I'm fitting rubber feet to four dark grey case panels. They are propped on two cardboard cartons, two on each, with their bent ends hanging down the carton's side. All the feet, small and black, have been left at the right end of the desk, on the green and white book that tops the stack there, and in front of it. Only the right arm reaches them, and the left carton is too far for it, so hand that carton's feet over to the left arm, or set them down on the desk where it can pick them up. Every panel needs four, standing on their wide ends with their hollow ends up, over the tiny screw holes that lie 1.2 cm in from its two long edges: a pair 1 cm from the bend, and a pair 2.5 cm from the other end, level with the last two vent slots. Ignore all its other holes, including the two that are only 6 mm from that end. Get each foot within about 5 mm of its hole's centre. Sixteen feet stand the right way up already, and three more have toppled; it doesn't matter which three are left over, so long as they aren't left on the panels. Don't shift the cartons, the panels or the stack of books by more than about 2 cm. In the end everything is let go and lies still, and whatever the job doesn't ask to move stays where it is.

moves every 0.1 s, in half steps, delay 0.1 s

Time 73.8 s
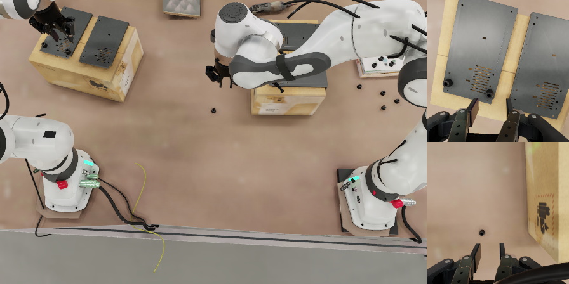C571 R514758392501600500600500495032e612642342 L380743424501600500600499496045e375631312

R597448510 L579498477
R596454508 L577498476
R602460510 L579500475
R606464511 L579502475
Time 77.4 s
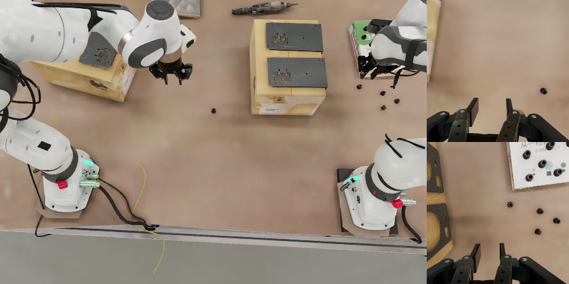C571 R637759399499600497600501494032e643632299 L470763395500600499600500497045e392632333

R601552500505494497500 L587550488
R599554500505492496500 L587550488
R599558500505492496500 L586554487
R599560500503492497500 L588556486
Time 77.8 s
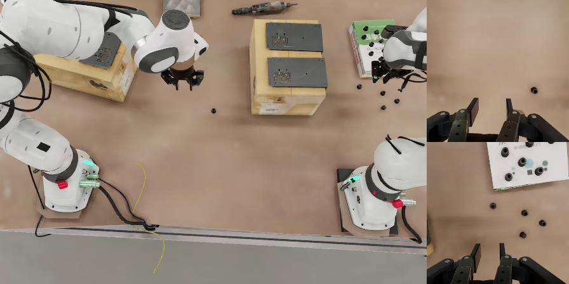C571 R650764398499600498600501494032e644632301 L479769392499600499600501497045e397634341

R597560499503494497500 L585556485
R597562499503494497500 L585560485
R598566501503494497500 L584562486
R595566500503492497500 L580564487
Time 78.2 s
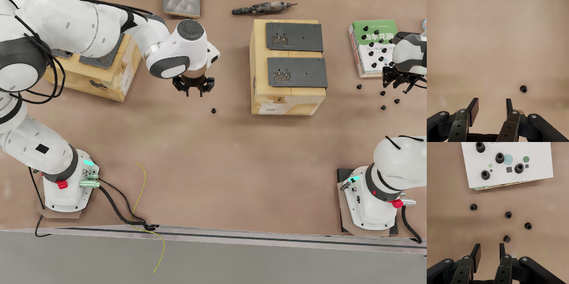C571 R662771397498600499600502494032e645631309 L488775389499600499600501496045e403637348

R593570501502492495500 L577568491
R588570504502492495500 L571570491
R578566506502494495500 L564566495
R567558507503494497500 L557560496
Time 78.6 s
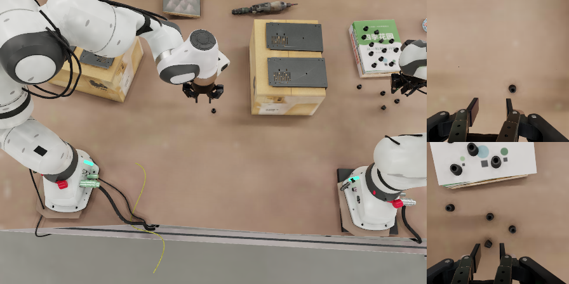C571 R673780396499600499600501495032e648632318 L495782386499600499600501496045e409642354

R553552509503494497500 L548552500
R544546509503494497500 L540546501
R535540508503494497500 L537540503
R532536507503496497500 L532536503
